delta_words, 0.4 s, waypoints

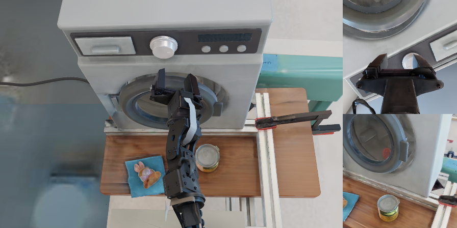R -39 530 312, -6 15 99, -89 -45 2, 48. Camera 923, -8 91 41, 100 9 0

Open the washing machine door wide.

R right 39 down 46 near 8 tipnear 12 ccw 10 tipright 21 open 1
